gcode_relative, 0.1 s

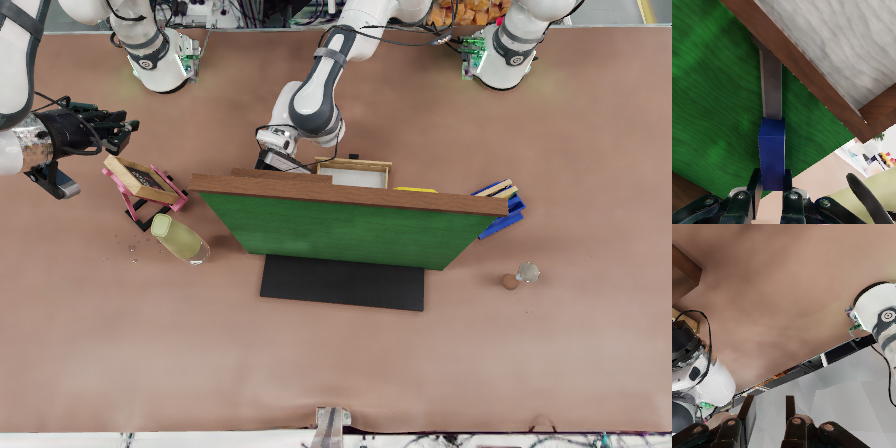R 426 -383 395, -65 35 -68, -57 -81 13, 26. L 541 -192 143, 90 -34 -26, -7 -70 71, 17. Camera 870 30 1042, -34 -1 -94, 0 100 -2

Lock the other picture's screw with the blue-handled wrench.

T2 G91 G1 X0.0 Y0.0 Z0.0 A0.0 B0.0 C0.0 S0.0
